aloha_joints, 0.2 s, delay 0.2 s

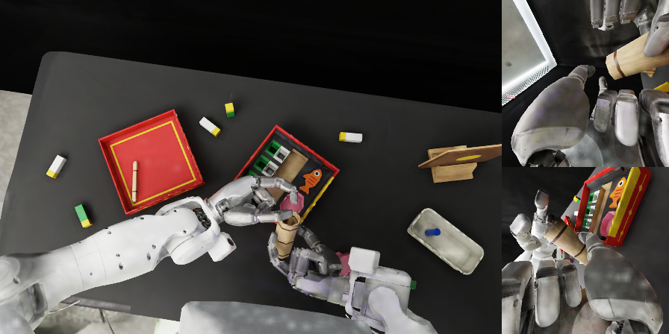R joints 5 -37 56 108 98 -48 -13, 309 -19 151, 81 55 -20, 49 -82 -29, 37, tips -51 -72 197, -49 -119 198, -26 -77 96, -8 -80 90, 10 -87 79. L joints 47 -49 9 99 -31 -6 23, 352 -13 214, -12 -97 23, 81 -23 -54, 20, tips -45 81 192, -44 108 192, -25 79 99, -6 81 93, 14 87 84. Camera 257 46 1030, 19 3 -98, 18 -98 0
[0.813, -0.860, 0.160, 1.724, -0.547, -0.108, 0.402, 0.20, -0.045, 0.081, 0.192, -0.044, 0.108, 0.192, -0.025, 0.079, 0.099, -0.006, 0.081, 0.093, 0.014, 0.087, 0.084, 0.087, -0.651, 0.973, 1.886, 1.704, -0.833, -0.227, 0.38, -0.051, -0.072, 0.197, -0.049, -0.119, 0.198, -0.026, -0.077, 0.096, -0.008, -0.080, 0.090, 0.010, -0.087, 0.079]

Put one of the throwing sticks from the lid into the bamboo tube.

[0.805, -0.861, 0.189, 1.736, -0.549, -0.103, 0.374, 0.23, -0.044, 0.082, 0.191, -0.043, 0.107, 0.192, -0.025, 0.079, 0.099, -0.006, 0.081, 0.093, 0.014, 0.087, 0.084, 0.087, -0.651, 0.973, 1.886, 1.704, -0.833, -0.227, 0.00, -0.051, -0.072, 0.197, -0.049, -0.119, 0.198, -0.026, -0.077, 0.096, -0.008, -0.080, 0.090, 0.010, -0.087, 0.079]
